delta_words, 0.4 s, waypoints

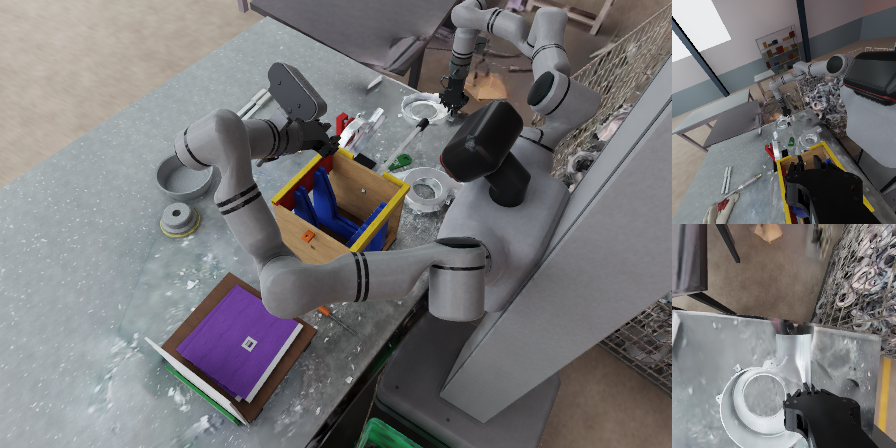R 361 985 1083, 4 100 -6, 86 -7 -51, 5. L -12 616 617, 47 60 65, 62 30 -73, 26. Camera 1090, 0 83 56, 100 0 0

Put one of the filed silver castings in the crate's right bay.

R left 17 up 83 near 42 tipnear 7 cw 24 tipright 5 close 5 L right 0 tipaway 0 close 1
